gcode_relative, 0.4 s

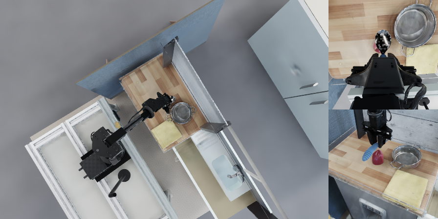R 305 40 89, 2 0 -100, -14 -99 -1, 18. Camera 270 -18 1295, 2 3 -100, 81 -58 0

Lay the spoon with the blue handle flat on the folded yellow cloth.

G91 G1 X-34.7 Y-86.2 Z-15.2 A0.1 B0.5 C-23.9 S0.0
